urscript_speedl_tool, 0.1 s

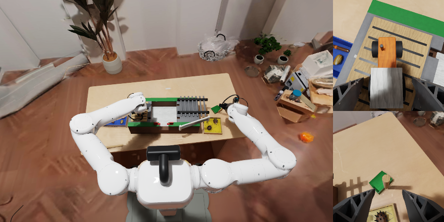R 375 1097 680, 7 76 65, 94 16 -29, 39. L -206 1114 672, -13 93 35, 94 1 33, 62. Camera 1273, -2 86 52, 100 2 0

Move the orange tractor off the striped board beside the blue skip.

speedl(in_tool([0.003, 0.000, -0.008, 0.00, 0.00, 0.00]), a=5) # right
rq_move(131) # right
speedl(in_tool([0.002, -0.006, 0.006, 0.00, 0.00, 0.00]), a=5) # left
rq_move(66) # left
